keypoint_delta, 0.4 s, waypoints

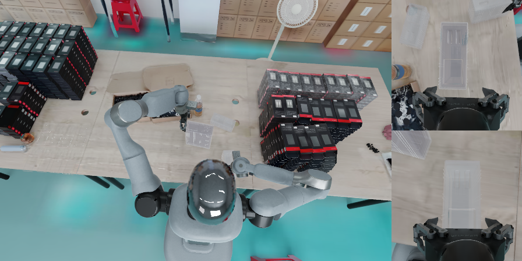R 243 1322 414, -1 97 25, 100 -1 7, 102. L -40 1137 640, 13 99 -2, -22 1 -98, 101. Camera 1395, 1 88 47, 100 -1 0

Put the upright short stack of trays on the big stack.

R499501500501499500501499501 L389500498501499504499500495
